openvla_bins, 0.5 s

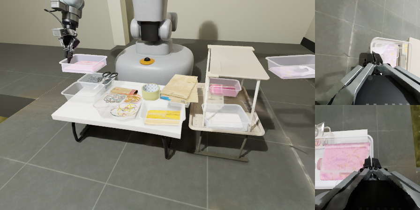R -425 -201 796, -10 99 10, -97 -13 22, 3. L 561 -127 563, -30 94 15, -95 -30 -6, 2. Camera 450, -1 -81 -58

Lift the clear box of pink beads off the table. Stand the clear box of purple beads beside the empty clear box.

128 128 128 128 128 128 0 79 106 101 115 125 143 0
